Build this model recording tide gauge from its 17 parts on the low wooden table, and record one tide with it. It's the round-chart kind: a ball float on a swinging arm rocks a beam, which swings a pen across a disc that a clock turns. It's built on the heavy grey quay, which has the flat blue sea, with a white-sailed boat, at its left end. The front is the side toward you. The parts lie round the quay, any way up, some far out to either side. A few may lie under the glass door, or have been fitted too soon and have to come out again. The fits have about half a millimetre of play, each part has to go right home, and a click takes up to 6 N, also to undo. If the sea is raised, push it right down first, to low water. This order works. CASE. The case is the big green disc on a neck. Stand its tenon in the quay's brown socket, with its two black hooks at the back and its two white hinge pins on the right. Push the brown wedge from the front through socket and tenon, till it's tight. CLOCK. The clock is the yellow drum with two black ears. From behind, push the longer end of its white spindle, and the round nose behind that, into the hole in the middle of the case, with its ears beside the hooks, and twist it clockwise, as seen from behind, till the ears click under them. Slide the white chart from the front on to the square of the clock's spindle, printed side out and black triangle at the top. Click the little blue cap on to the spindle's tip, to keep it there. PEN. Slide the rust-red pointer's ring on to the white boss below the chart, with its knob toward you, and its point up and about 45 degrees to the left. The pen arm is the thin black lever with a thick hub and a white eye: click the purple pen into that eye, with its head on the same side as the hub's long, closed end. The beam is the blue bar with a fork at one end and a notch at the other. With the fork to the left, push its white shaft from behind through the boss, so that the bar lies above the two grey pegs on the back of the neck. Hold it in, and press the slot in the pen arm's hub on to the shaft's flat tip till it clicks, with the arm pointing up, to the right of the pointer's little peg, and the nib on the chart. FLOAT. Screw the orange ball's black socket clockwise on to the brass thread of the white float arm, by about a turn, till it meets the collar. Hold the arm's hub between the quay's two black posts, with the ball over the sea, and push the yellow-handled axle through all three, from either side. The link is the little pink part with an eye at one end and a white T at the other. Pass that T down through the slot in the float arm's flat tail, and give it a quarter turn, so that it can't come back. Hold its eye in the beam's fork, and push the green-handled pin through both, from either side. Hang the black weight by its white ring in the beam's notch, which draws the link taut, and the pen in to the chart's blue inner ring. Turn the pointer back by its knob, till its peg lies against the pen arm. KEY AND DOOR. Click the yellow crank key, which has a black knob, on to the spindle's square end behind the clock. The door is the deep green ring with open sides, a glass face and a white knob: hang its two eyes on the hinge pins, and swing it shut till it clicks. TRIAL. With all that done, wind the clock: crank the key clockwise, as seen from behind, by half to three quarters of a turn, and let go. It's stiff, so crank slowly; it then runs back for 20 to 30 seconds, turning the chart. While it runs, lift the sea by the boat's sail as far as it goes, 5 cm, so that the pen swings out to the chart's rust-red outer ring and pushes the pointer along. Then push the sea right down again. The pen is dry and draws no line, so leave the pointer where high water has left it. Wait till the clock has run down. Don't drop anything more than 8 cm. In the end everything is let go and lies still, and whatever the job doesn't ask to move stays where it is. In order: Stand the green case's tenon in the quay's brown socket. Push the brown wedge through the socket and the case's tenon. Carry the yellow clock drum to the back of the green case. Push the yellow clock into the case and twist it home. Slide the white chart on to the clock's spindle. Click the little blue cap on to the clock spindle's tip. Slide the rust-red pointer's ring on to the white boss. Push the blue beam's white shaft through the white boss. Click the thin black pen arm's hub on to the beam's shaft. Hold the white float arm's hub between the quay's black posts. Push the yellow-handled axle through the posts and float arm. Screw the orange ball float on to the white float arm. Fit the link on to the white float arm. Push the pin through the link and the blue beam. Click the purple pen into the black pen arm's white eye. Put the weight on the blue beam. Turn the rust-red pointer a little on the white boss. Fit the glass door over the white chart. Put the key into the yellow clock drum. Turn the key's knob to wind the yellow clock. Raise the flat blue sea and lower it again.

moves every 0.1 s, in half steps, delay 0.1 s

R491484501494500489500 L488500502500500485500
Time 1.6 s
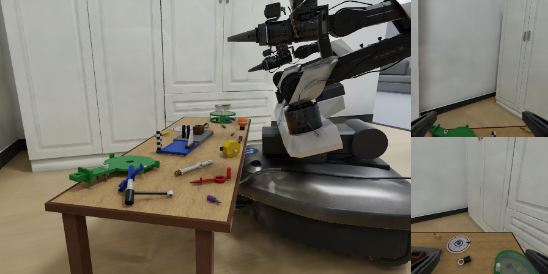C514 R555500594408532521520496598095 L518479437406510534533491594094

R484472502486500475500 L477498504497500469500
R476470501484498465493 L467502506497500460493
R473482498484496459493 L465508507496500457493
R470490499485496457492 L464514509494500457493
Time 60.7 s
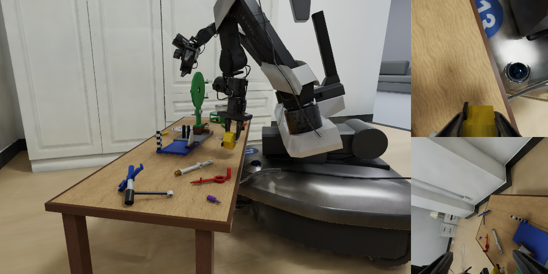C514 R478497523482540410474586543066 L523556475494600505589507454030

L484486517515462489490
L483486517515462489490
L482484519515464489490
L482484519513464488490
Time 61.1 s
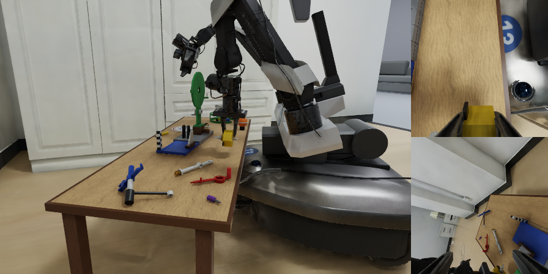C514 R478497523482540410474586543066 L521555478501599514598502479030

L482482519513464488490
L481482520514464486490
L481482520512464486490
L478482522512464486490
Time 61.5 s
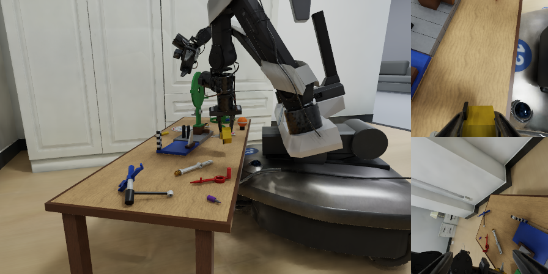C514 R478497523482540410474586543066 L518552482506597523600493505030

L478480522512466486490
L479478520513466484490
L478478522513466484490
L477478521513466484490
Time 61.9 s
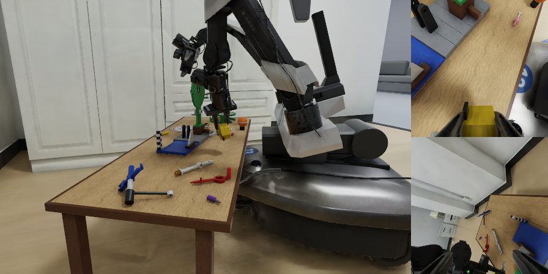C514 R478497523482540410474586543066 L514549486510594533594480528030

L476478523514466482490
L475476520514466482490
L475476520512468481490
L475474520513468479490
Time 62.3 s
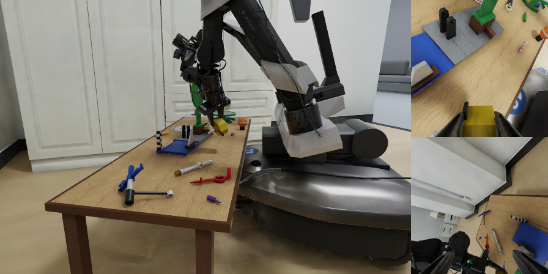C514 R478497523482540410474586543066 L510546489513589544581465547030

L474474522513468479490
L473474519511468478490
L475476520511470477490
L473476519512470475490
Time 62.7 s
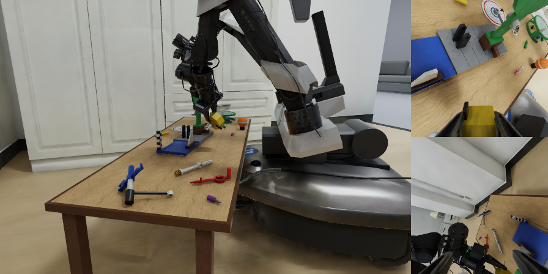C514 R478497523482540410474586543066 L505541493516583554562449560030

L473474519512470475490
L473474519512470475490
L473472519512472475490
L471470519510474474490
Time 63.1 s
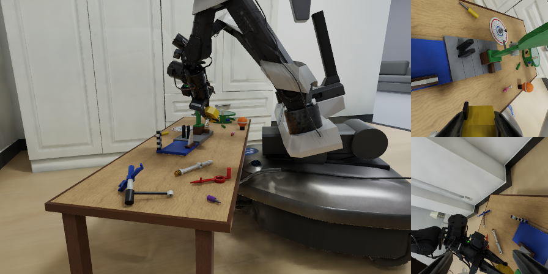C514 R478497523482540410474586543066 L500537497517575564537435566030

L471470519511474472490
L472468517514474471490
L471468514512476470490
L469468513512476470490
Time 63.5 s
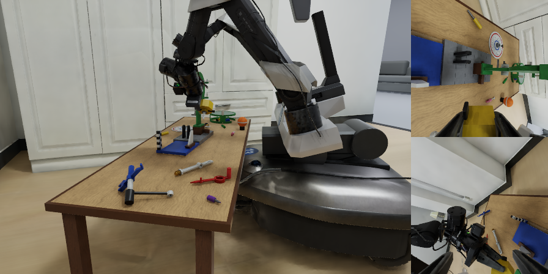C514 R478497523482540410474586543066 L494531500519566573510425565030

L469466518512476470490
L470466516512478470490
L470464516513480468490
L471464512513480468490
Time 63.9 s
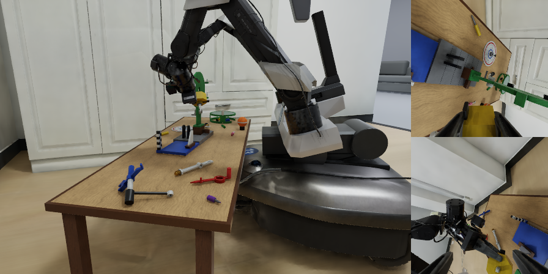C514 R478497523482540410474586543066 L488525503519556581482421559030

L471464512513482467490
L471462512513484467490
L470462512511484466490
L472462510511486466490
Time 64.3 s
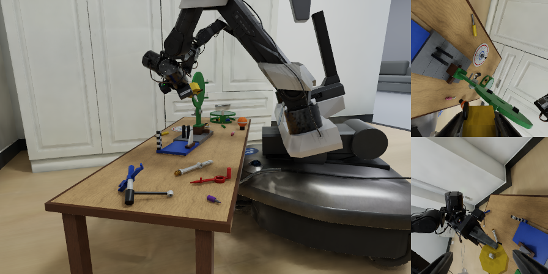C514 R478497523482540410474586543066 L482518505520544588456424548030

L472462510513488467490
L472462510514488465490
L474462511512490464490
L475462514511492466490
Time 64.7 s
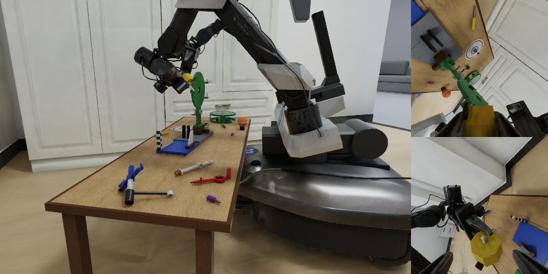C514 R478497523482540410474586543066 L477511506521532592433436537030

L479466515510494470490
L487476512508498480490
L496486516506500485490
L499490519505500487490
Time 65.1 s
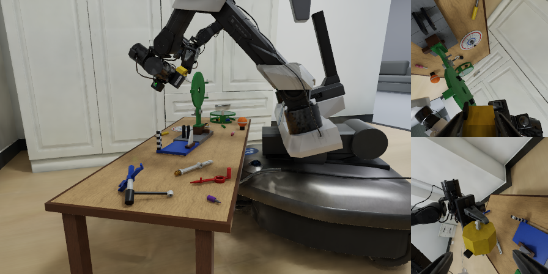C514 R478497523482540410474586543066 L473507508522523595420448531030

L502490522506502490490
L506490522506502490490
L508490523504502489490
L508488523504504489490
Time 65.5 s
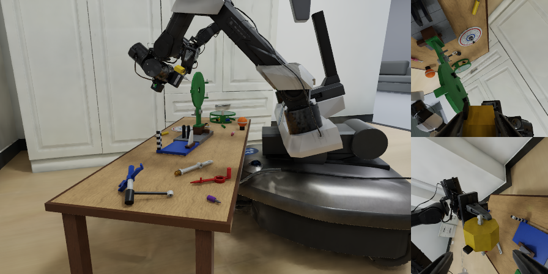C514 R478497523482540410474586543066 L471506511522519596416454528030

L509490521504504491490
L507492516504504495490
L506492511
L506492507
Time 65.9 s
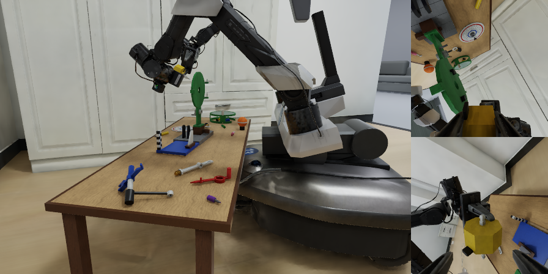C514 R478497523482540410474586543066 L472506513523517596414458528030

L506490507
L506490507
L506490507
L507492505
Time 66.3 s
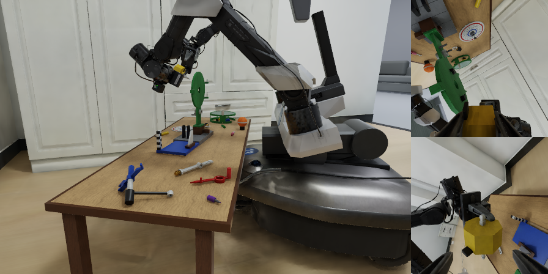C514 R478497523482540410474586543066 L472505513524516596414458529030

L505494504
L502496501
hold
hold
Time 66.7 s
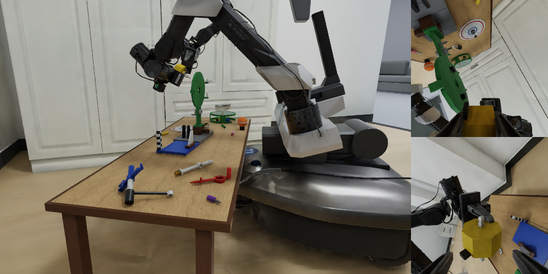C514 R478497523482540410474586543066 L472505514525515596414458529030

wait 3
R487504484502502501500
R477506471
R476508463
R486510471
R493514475
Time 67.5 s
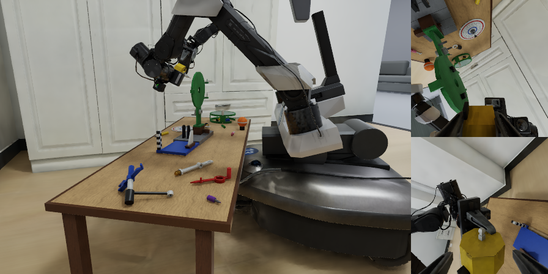C514 R474497519480540411473585544066 L472505514525515596414458529030

R494510478
R493508480
R495508481
R497508486
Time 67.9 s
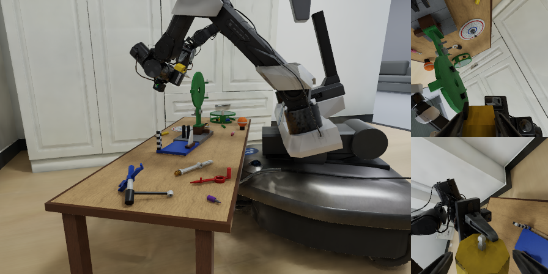C514 R473499516480540411474586544066 L472505514525515596414458529030

R497508486
R497506486
R498506484
R500504489499500502460
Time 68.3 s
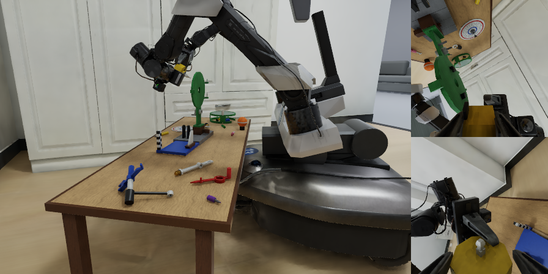C514 R472500514480541411474586545066 L472505514525515596414458529030

R500502494499500502460
R501500498500500500460
R499500497500500500460
R501500498500500500460
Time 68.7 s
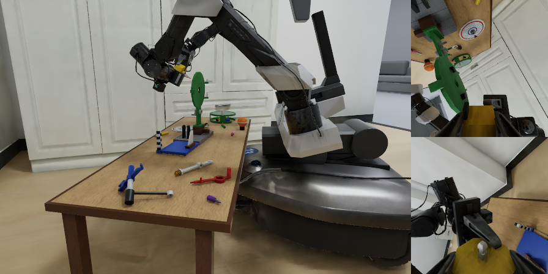C514 R472500513480540410473586544056 L472505514525516596414458529030

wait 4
L500500500500500500514
L500500500500500500510
L500500500500498500508
hold
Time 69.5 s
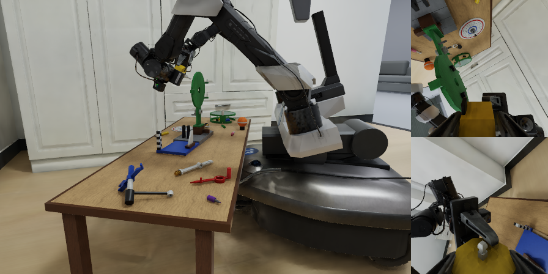C514 R472501513480541411474585545056 L472504514525515596414458529040

hold
hold
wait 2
L497498486
L492496471
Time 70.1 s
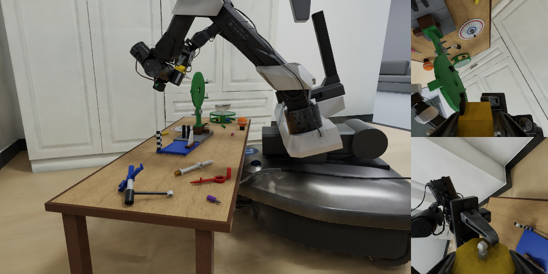C514 R472501513480540411474586545056 L472504513524515596414458528040

L488494465
L485494473
L489496478
L490498481
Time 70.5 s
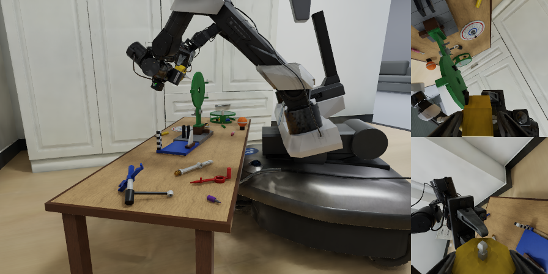C514 R472501513480540411474586545056 L472503509525515596414458529040

L491498479
L490498481
L490498481
L490498481
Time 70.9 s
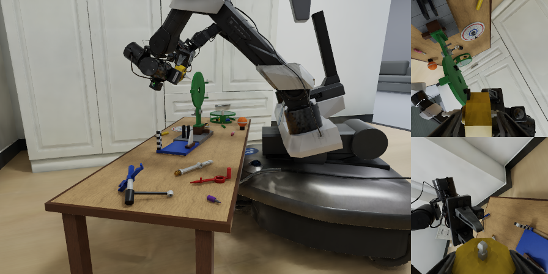C514 R472501513480540411474586545056 L471503506525515596414458529040

L493500484
L493500491
L495500496
L495500496
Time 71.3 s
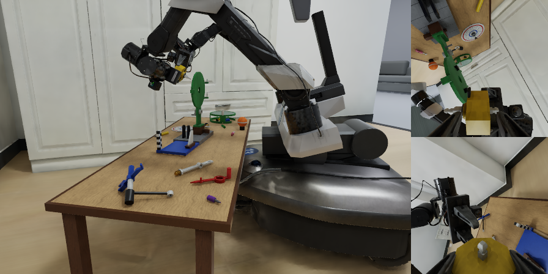C514 R472501513480540411474586545056 L470502504525515596414458529040

L497502497
L497502497
L497502497
hold
hold
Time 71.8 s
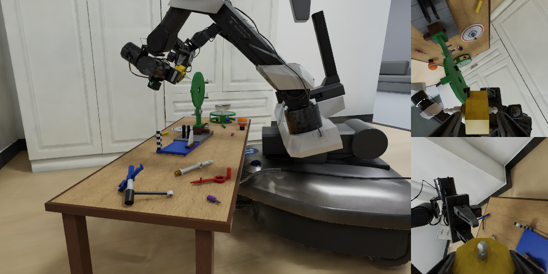C514 R472501513480540411474586545056 L470502504524515596414458528040

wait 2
R491508527495500491490 L500500500499500502490
R483518553490500483490 L499500502500500500490
R471530577489502478490 L499500502501500498494
R472532564493504484490
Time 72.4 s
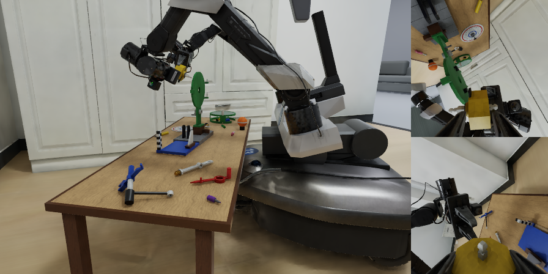C514 R472501517485536408479590539056 L470502504524515596414458528030

R482540562494504483490
R494546564489500478490
R495550571486500475490
R491542555491502484490
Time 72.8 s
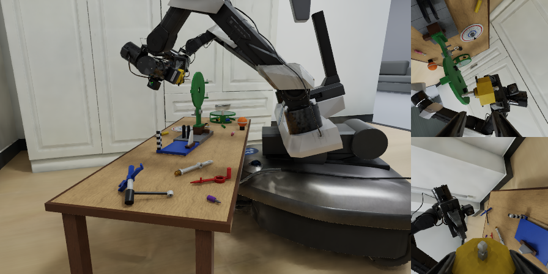C514 R470506528490531405489594532056 L470502504524515596414458528030

R500548548495502485490
R512542539493500484490
R515542538492502482490
R510538534493502486490
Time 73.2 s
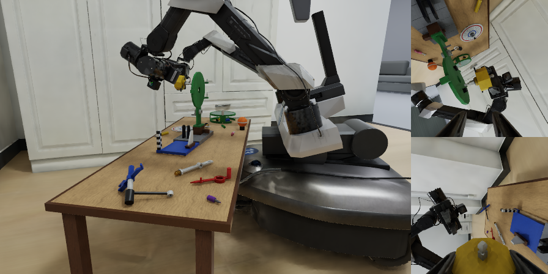C514 R471513536492527404498596527056 L470502504524515596414458528030

R510532530494500489490
R506524517497500490490
R506518511499502493490
R512514509
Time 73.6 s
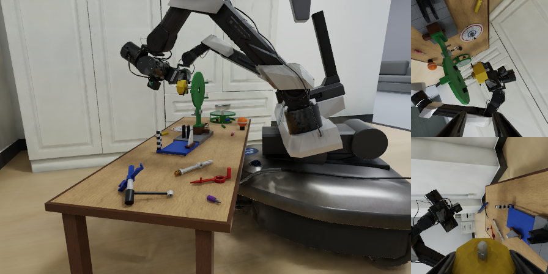C514 R473517541493525403503597524056 L470502504524515596414458528030

R514510508496500494490
R512506507495500496490
R512506509
R514510508498500495490
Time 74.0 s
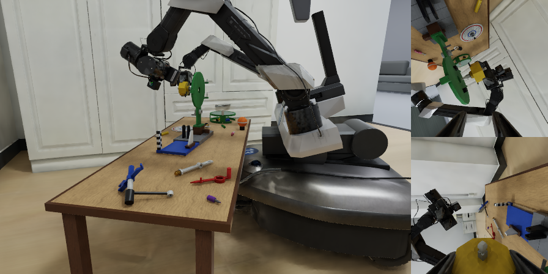C514 R475519542494523403506597523056 L470502504524515596414458528030

R510504508
R505502504
hold
hold
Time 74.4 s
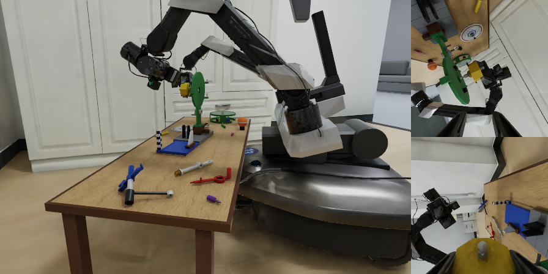C514 R476520543494523403507597522056 L470502504524515596414458528030

hold
R507498492
R514498486501498498490
R519496486
R518494488
R517496490
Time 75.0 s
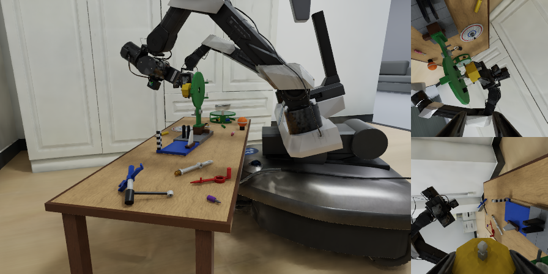C514 R478521542495523403508597523056 L470502504524515596414458528030

R516496491
R514496493
R514496493
R514496493
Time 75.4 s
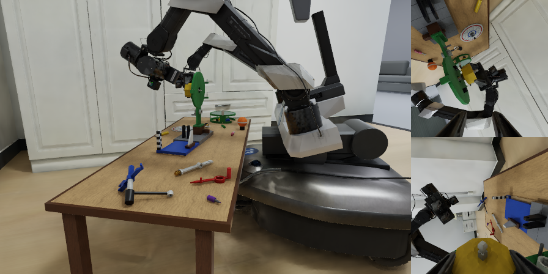C514 R481520541495523403508597523056 L470502504524515596414458528030

R513498494
R508496497
R503498497
hold
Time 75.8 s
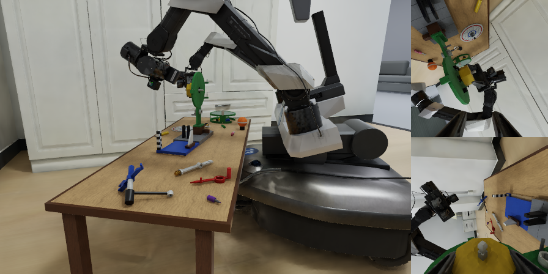C514 R483520540495523403508597523056 L470502504524515596414458528030

hold
hold
R503500497
R506498496
R509498495
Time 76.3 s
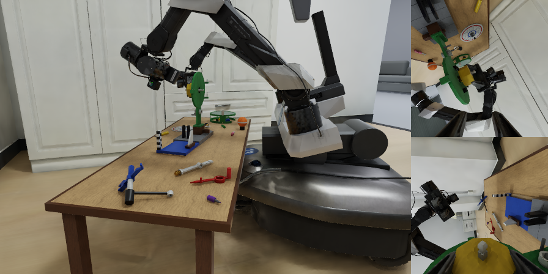C514 R483520540495523403508597523056 L470502504524515596414458528030

R508498497
R510498497
R510500497
R508500497
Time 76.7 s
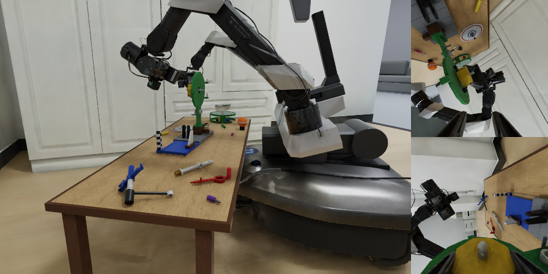C514 R484520539494523403506597523056 L470502504524515596414458528030

R507500499
R504500500
hold
hold
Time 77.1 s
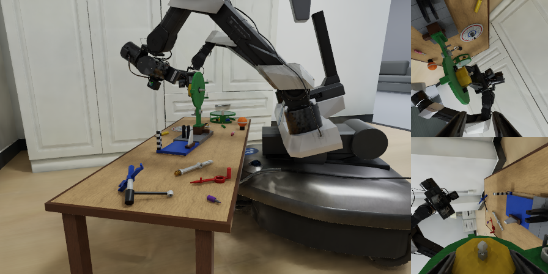C514 R485520539495523403507597523056 L470502504524515596414458528030

hold
R504500501
R508500501
R506500500
R504500500
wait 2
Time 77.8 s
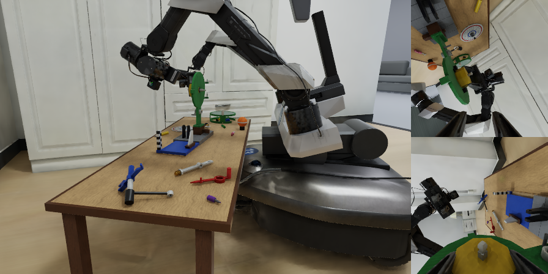C514 R486520539495523403506597523056 L470502504524515596414458528030

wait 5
R503500499509500495490
R503502499516500493490
R503500499521500491490
R503500499521500491490
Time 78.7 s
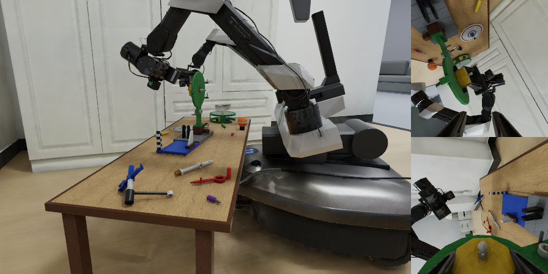C514 R486520539495530405509595529056 L470502504524515596414458528030

R503498499523498492490
R503500499523498492490
R503498499521498491490
R503500499521500491490
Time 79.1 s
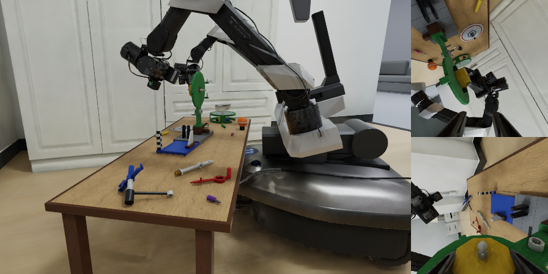C514 R486520539497545410514589544056 L470502504524515596414458528030

R503500499521500491490
R505500498520498493490
R505502498521498491490
R505504498522498489490
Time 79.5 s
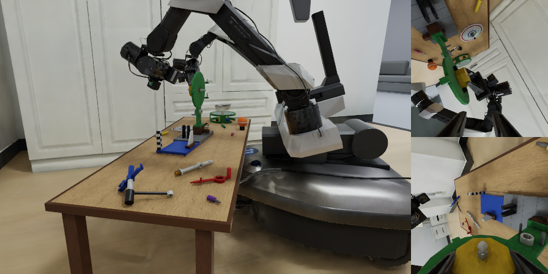C514 R486521539499557418518581556056 L470502504524515596414458528030

R505504498522498489490
R505502498521498491490
R505502498523498492490
R505504498523498492490
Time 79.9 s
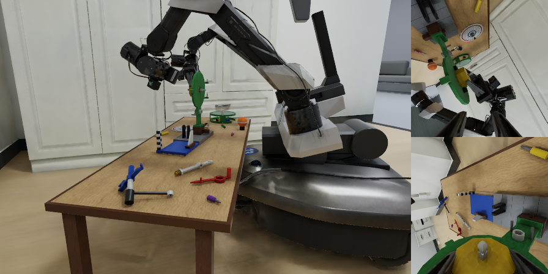C514 R486521539502568427522571567056 L470502504524515596414458528030

R507504499514498493490
R506504500509498495490
R506504500506500496490
R506506500506500496490
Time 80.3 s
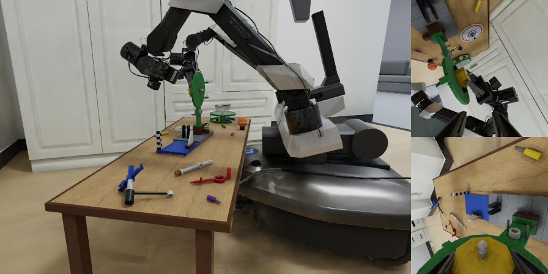C514 R486521539504572431523567571057 L470502504524515596414458528030

R506504500505500498490
R504504501
R504504501
R504504500
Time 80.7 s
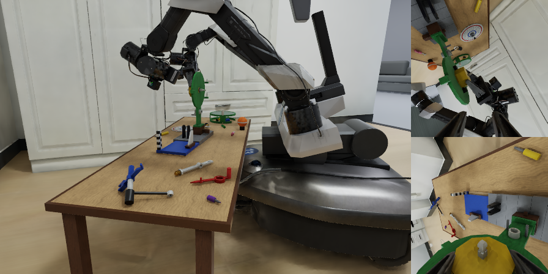C514 R486521539504573431524566571057 L470502504524515596414458528030

R504504500
R504502501
R504502501
R504502501
